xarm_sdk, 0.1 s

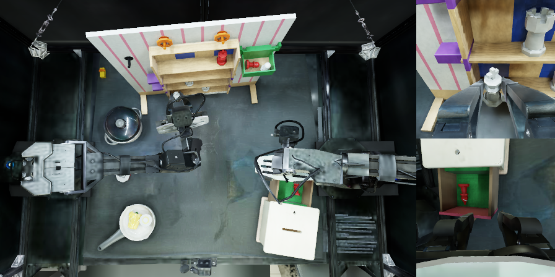R -17 -228 138, -17 -23 -96, 13 96 -25, 36. L 223 85 123, 94 22 -25, 22 -97 -3, 17. Camera 15 -2 855, 11 -1 -99, 0 -100 1
right.set_servo_cartesian([-16.6, -228.3, 138.1, -165.2, -7.6, 170.1])
right.set_gripper_position(521)
left.set_servo_cartesian([223.4, 84.5, 123.2, -172.5, -75.4, 5.7])
left.set_gripper_position(245)

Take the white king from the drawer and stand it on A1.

right.set_servo_cartesian([-16.4, -228.1, 138.1, -165.2, -7.6, 170.1])
right.set_gripper_position(526)
left.set_servo_cartesian([222.6, 81.6, 121.4, -173.3, -75.1, 6.5])
left.set_gripper_position(0)
